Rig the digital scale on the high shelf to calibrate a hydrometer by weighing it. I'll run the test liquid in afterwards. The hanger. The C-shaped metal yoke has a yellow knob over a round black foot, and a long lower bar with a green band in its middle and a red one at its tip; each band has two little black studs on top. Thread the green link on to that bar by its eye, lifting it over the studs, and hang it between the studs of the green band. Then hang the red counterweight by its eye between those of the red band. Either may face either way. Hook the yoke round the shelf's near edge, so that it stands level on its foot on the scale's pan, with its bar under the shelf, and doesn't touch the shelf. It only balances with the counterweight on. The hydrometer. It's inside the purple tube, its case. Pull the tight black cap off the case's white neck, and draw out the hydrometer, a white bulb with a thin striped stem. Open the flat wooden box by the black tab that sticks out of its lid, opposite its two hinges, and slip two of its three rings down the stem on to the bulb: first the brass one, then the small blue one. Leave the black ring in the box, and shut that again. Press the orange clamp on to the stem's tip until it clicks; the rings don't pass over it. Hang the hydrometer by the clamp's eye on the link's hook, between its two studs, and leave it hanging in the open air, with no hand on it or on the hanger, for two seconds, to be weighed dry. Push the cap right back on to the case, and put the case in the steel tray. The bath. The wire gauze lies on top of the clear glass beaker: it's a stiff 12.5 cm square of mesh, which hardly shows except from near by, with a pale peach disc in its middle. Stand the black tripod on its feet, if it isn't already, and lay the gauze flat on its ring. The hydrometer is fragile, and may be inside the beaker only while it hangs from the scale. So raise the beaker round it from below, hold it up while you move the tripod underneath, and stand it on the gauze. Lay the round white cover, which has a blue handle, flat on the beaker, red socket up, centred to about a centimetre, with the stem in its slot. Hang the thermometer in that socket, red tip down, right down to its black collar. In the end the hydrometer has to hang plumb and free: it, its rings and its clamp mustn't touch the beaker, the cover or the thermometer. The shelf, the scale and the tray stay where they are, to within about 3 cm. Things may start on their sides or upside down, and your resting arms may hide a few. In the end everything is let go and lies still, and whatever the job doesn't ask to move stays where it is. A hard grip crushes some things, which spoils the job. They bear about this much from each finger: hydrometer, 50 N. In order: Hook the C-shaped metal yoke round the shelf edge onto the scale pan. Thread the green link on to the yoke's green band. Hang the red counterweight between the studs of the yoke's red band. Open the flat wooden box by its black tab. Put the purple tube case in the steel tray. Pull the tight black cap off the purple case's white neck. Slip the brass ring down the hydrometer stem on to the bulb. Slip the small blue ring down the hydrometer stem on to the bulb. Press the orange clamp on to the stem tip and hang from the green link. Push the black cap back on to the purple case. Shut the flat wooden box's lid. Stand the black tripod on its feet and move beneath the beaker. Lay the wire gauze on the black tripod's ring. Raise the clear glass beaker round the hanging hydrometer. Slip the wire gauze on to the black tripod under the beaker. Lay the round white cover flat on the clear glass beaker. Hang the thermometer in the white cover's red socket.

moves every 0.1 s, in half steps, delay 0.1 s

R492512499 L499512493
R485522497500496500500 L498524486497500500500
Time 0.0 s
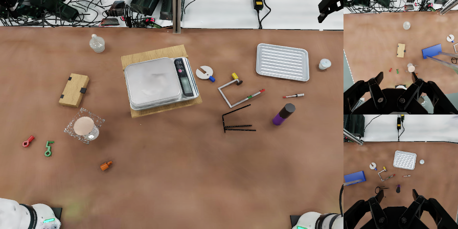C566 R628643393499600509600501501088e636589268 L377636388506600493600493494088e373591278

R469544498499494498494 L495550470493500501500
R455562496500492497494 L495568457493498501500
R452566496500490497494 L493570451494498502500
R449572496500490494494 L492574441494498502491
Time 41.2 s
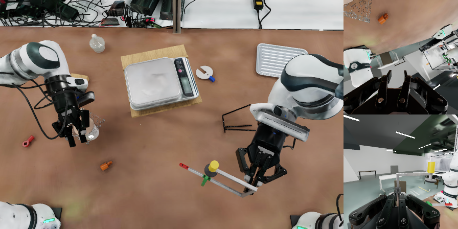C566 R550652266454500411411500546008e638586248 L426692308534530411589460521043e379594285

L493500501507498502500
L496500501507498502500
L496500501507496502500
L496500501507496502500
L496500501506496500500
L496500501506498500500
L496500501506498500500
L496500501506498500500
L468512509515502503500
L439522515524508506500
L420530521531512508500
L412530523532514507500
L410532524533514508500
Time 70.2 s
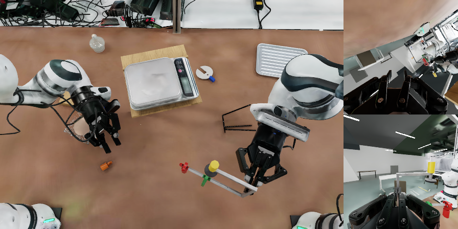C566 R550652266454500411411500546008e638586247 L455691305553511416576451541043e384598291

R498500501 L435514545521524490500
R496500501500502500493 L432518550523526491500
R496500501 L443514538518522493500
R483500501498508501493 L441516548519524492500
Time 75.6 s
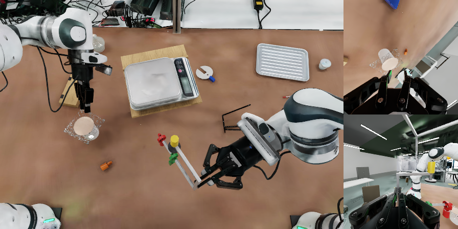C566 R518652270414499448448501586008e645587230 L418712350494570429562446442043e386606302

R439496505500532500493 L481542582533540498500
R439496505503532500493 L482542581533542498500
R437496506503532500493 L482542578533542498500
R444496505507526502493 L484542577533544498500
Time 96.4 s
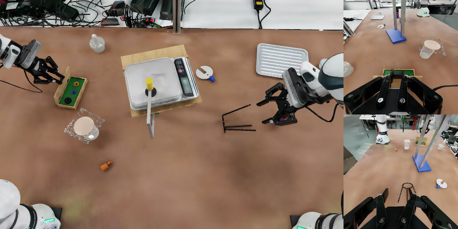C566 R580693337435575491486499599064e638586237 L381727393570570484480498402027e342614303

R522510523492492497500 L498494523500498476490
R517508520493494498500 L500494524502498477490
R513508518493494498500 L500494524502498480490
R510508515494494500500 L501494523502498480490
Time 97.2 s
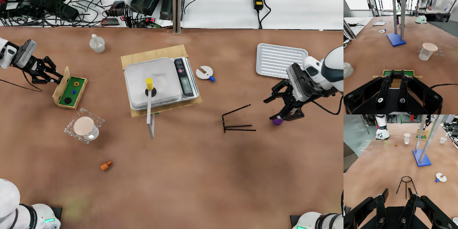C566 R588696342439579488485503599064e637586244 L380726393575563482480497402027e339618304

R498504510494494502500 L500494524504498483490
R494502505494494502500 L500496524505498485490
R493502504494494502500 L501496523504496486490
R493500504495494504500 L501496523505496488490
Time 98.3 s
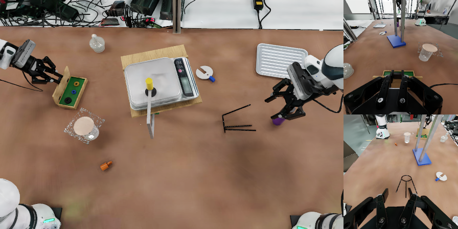C566 R589697343440579487485504599064e637586245 L380726394578560483480498402027e337620305

R490502503495496504500 L500496521505498496490
R490502503495496504500 L500496518
R490502503495496504500 L500498516
R490502503495494504500 L499498514
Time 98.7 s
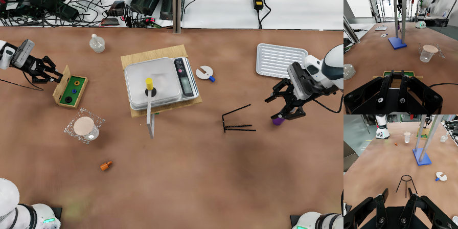C566 R589697343440579487485504599064e637586245 L380726395580557483480499402027e335622305

R490502503495494504500 L499498514
R491502505497496503500 L499498514
R494500505 L499498514
R493500504 L499498511
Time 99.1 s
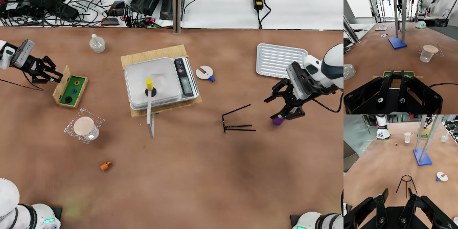C566 R589697343440579486484505599064e637586246 L380726395580557483481499402027e335622305

R494500502 L499498511
R494500502 L500498506
R494500502 L501498504
R494500502
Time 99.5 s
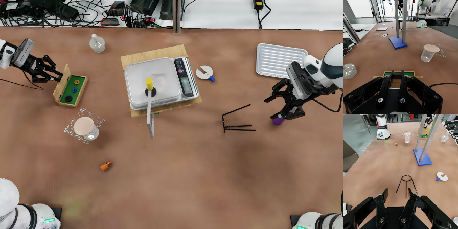C566 R589697343440579486484505599064e637586246 L379726396580557484481500402027e335623305

R494500502
R494500502
R495500504
R497502503
hold
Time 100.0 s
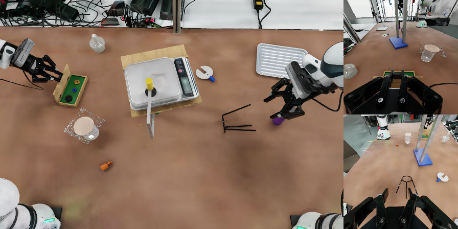C566 R588697343440578485483506598064e637586247 L379726396580557484481500402027e335623305

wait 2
L499498496
L499498496
R524506513499496498500 L493496498498500494490
R549516527498496494500 L487496498497500487490
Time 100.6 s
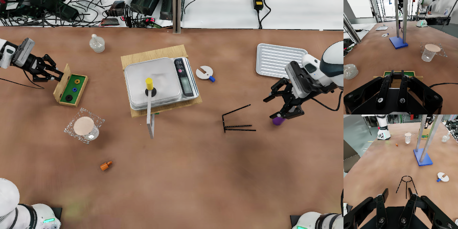C566 R588697344440578485483506598064e637586248 L380726397580558485481501402027e335623306

R572524538495496491500 L483494499494502481490
R560522536494496492500 L483494496496502483490
R562526539492496494500 L482496497495502478490
R565530542492496494500 L480496496495500478490
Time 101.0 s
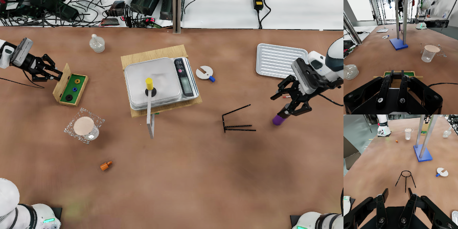C566 R597699347443580482482509598064e638586253 L379726397583554484481501402027e334625307

R573532546492496494500 L479496497493500477490
R555524534495496497500 L483496496494500481490
R558526534494496500500 L483498496494502481490
R562528536494496500500 L482498494496502480490
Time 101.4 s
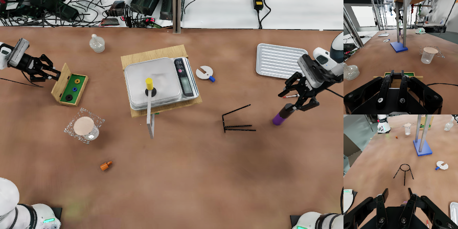C566 R607703353445581479482513597064e639588262 L377725398587547484481501402027e331630308

R573532540494496500500 L480498496495502478490
R557526533496496501500 L482498494494500481490
R557532533494498505500 L482500494494500481490
R558538532495498510500 L482500494493502480490
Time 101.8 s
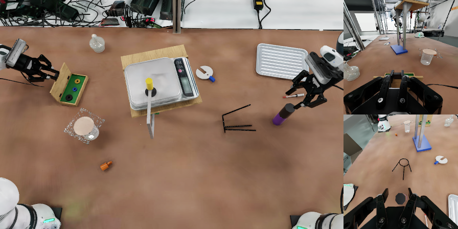C566 R616707357445580476481516597064e640590270 L375725398590540483481501402027e328635309

R567542535495498512500 L480500496495502478490
R571552534498500520500 L480500496495502478490
R568560534499504527500 L482500494494500481490
R552554530501506528500 L485500495494500484490
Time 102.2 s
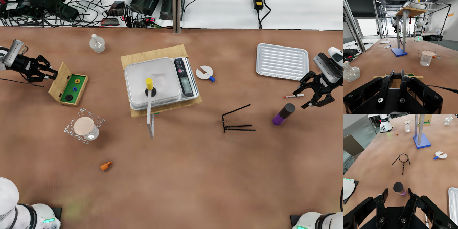C566 R627713360442577474480517596064e643594280 L373725399593533482481501402027e326640310

R536558524503510537500 L489500493495500488490
R527560519507512542500 L491500492497502490490
R516560510509516545500 L494500492496502493490
R510558502511518543500 L494500492498502494490
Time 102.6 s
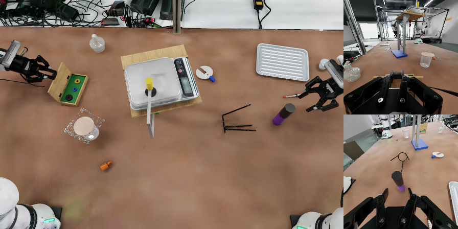C566 R635723361430567476480514597064e649601290 L372725399594529482481501402027e325644311

R501538504510514533500 L495500491
R493528504510514531500 L495500491
R487520506509514526500 L495500491
R484516506511514525500 L495500491
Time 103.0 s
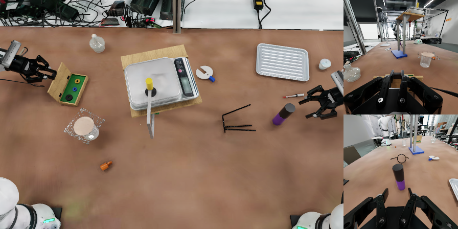C566 R638731359419555482484509598064e655607297 L372725399594528482481501402027e325644311

R485514505511512522500 L495500491
R486514502510512521500 L495500491
R484512503508512519500 L496500493
R483506504506512516500e533508496 L498500491
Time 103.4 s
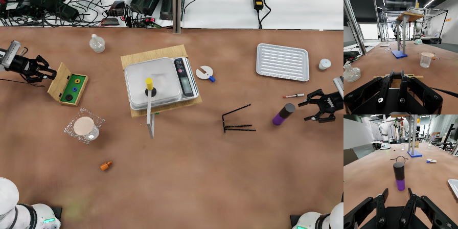C566 R638734358414549485486505599064e657610299 L372725399594528482481501402027e325645311

R483504504506512513500e533506493 L498500491
R484502506506512513500 L498500491
R488504505506510510500 L499500490
R488506505508510509500 L501500492
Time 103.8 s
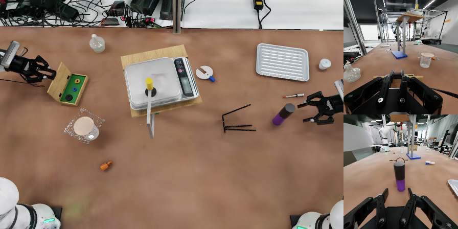C566 R638736358411544488488503599064e661612299 L372725399595527482481502402027e325646311

R484502506506508508500 L501500492
R481500508505508506500 L501500492
R481496508505508506500e521496485 L501500492
R482494510505508506500e523494483 L501500492
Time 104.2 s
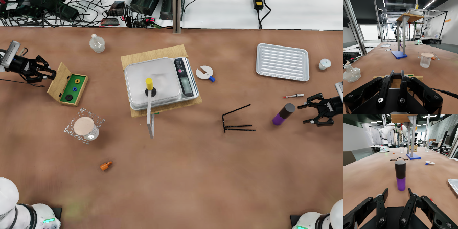C566 R638737357410542489488502599064e663613300 L372725399595527482481502402027e325646311

R485496510504510505500 L501500492
R491498505503508503500 L501500492
R491502502501506502500 L501500492
R488502502 L501500492
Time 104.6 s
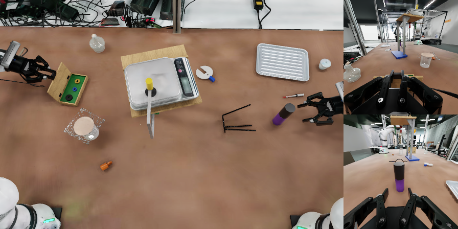C566 R638736358409540491490500599064e665613299 L372725399595526482481502402026e324646311

R486502502 L501500492
R486500502 L499500493
R487500503 L500500494
R488500502 L500500494
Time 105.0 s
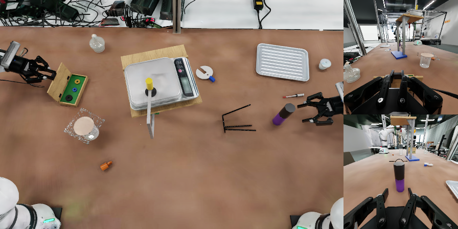C566 R638736358409540491490501599064e665613299 L372725398595526481480501402026e324646311

R488500502 L499500496
R488500502
R488500502
R488500502
R490500501
R492500499
R494498500
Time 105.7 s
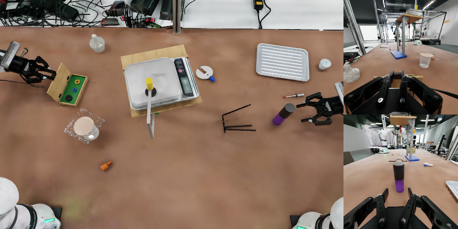C566 R637737358409540491490500600064e666613299 L372725398595526481480501402026e324646311

R497496503
R498494504
R500492503
R500492503
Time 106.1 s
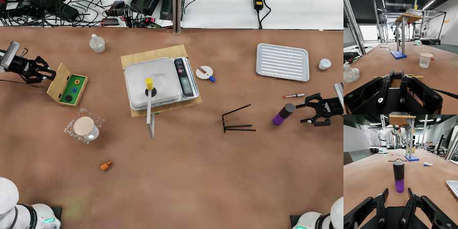C566 R636737358409540492491500600064e666613299 L372725398595526481480501402026e324646311

R500492503
R500492503
R498492501
R498492501
R498494501
R500494500
R499494498
R499494498
R493498498
R486500499
R470508499502496499500
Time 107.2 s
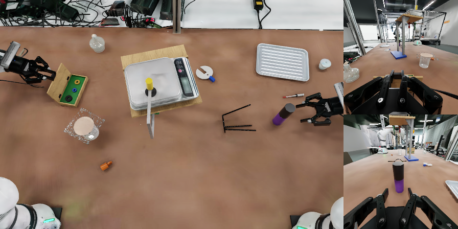C566 R636737358409540493492500600064e666613298 L372725398595526481480501402026e324646311

R456516498502494499500
R445522497503492497500 L500500500498500501514
R442526497503492497500e497506508 L500500500500498500512
R449526496503492497500e501508507 L501500502500498500512
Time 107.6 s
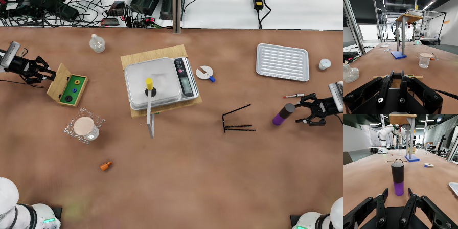C566 R632738358409540492491500600064e665613299 L372725398595526481480500402026e324646310

R458524497502494499500 L500500503501498502514
R471520496 L500502506503500500506
R480518496 L501502507503498500506
R485518497498496501500 L499504508
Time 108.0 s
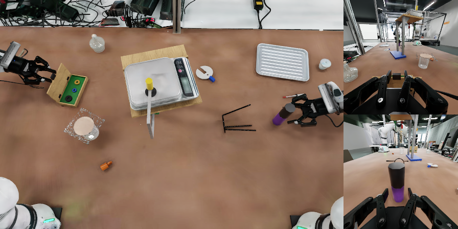C566 R624741358410541489488499599064e664613299 L372725397594526480480499402044e324645310

R483518499e518514506 L501504507
R483518501e520516504 L499504508
R483518499 L499504508
R490518495 L499504508
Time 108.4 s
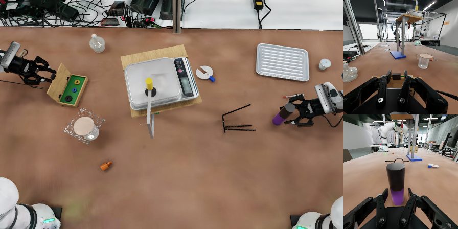C566 R621742358410541489488498599064e665614299 L372725397594526480480498402044e324645310

R494518492 L499504508
R496516495 L501504510
R497514497e515512503 L499504511
R500512497e515512503 L499504511
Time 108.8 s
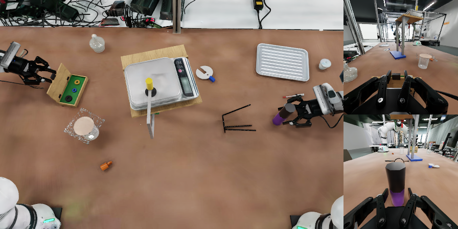C566 R619743358409541490488498599064e666614299 L372725396594526480480498402044e324645310

R502512496 L499504511
R505512493 L499504511
R505514493 L499504511
R502514493 L499504511
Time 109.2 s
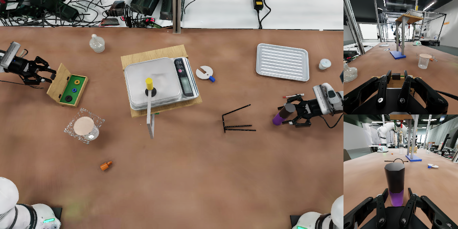C566 R619742358409541490489498599064e667614299 L372725396594526480480498402044e324645310

R502512493 L499504511
R502510496 L501502510
R505510496 L499502508
R505510496 L501500507
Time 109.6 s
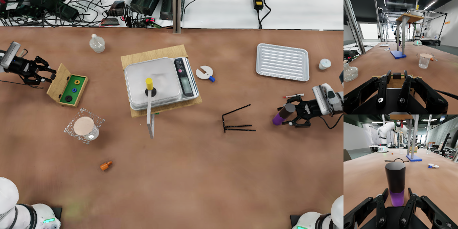C566 R619743358409540490488498599064e667614299 L372725397594527481481498402044e324645310

R505510496 L501500507
R505510496 L501500504
R505508496 L501500504
R503508500 L501500504
R504506505 L501500504
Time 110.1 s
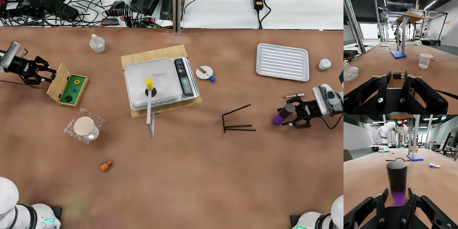C566 R619743357409541489487499599064e667614299 L371725397594527481481498402044e324645310

R502504506 L501500504
R504502507 L501500504
R504502507 L501500504
R504502507 L501500504
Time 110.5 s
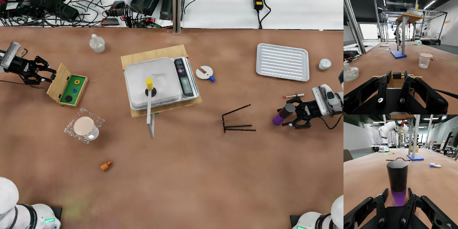C566 R619744356409541488487499599064e667615299 L371725397594527481481500402044e324645310

R504502507 L501500504
R504502507 L501500504
R504502507 L501500504
R502502506
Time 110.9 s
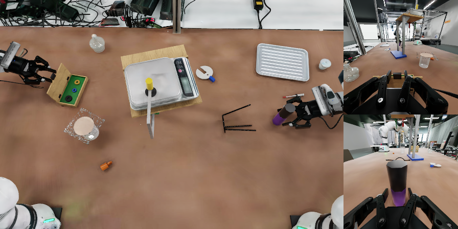C566 R619744357410541488487499599064e667615299 L371725397595527481481500402044e324645310

hold
hold
hold
R497496497
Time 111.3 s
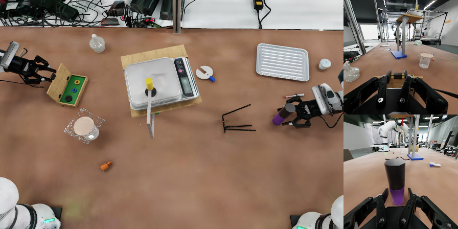C566 R620745357410541488486500599064e668616300 L371725398595527482481500402044e324645310

R497494497
R499494498
R499494498
R500494497
R500494497
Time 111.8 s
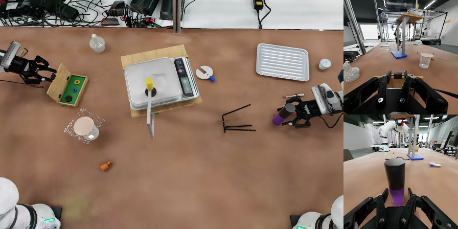C566 R619745358410541488486500599064e668616300 L372725398595527482481500402044e324645310

R500494497
R500496497501500502460
R499496498501500502460
R499496498501500502460
